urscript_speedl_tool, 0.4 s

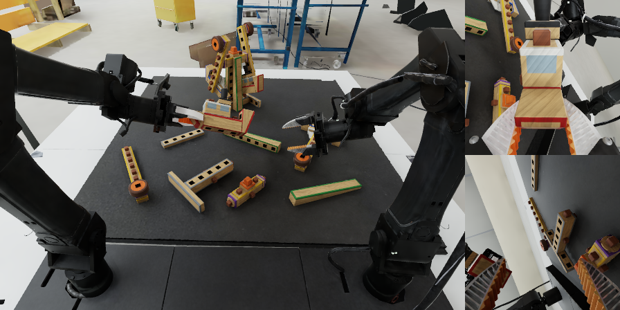R 166 409 561, -91 36 22, 29 91 -30, 63. L -88 319 509, 94 30 15, 33 -76 -56, 31. Camera 557, 0 64 77, 100 -1 0

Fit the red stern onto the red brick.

speedl(in_tool([0.004, 0.000, -0.014, 0.05, 0.06, -0.31]), a=5) # right
rq_move(77) # right
speedl(in_tool([0.050, -0.006, 0.010, -0.03, -0.05, -0.50]), a=5) # left
rq_move(200) # left
